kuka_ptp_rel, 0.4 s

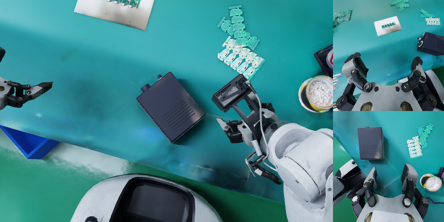R joints -72 -64 72 -120 -49 -19 85, 393 -103 168, 36 48 -80, 81 -59 0, 70. L joints 109 -79 -121 -133 51 -29 -61, 359 340 213, 78 -23 -58, -28 -96 0, 120. Camera 243 5 921, 15 4 -99, 27 -96 0

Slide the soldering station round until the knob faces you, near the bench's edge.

R: PTP_REL {A1 20.39, A2 3.31, A3 -23.18, A4 10.06, A5 13.46, A6 -6.69, A7 1.91}
R: GRIP(70.0)
